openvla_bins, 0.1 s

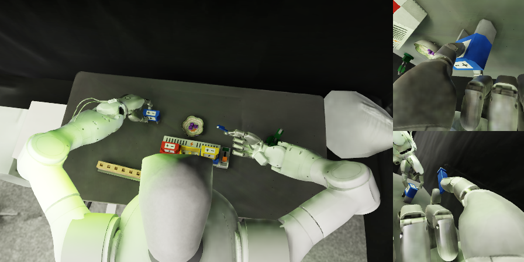R 120 3 1071, -87 -37 -33, 43 -25 -87, 9, tips -46 -82 194, -44 -98 193, -29 -73 101, -9 -77 96, 10 -85 87. L -214 -73 1234, 33 37 87, 13 -93 35, 29, tips -45 78 195, -46 117 196, -23 80 98, -2 81 92, 15 86 84. Camera 1199, 1 -35 -94

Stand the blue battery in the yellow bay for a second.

139 128 142 138 132 134 0 128 128 128 128 128 128 128 128 128 128 128 128 128 128 128 128 128 128 128 128 128 0 128 128 128 128 128 128 128 128 128 128 128 128 128 128 128
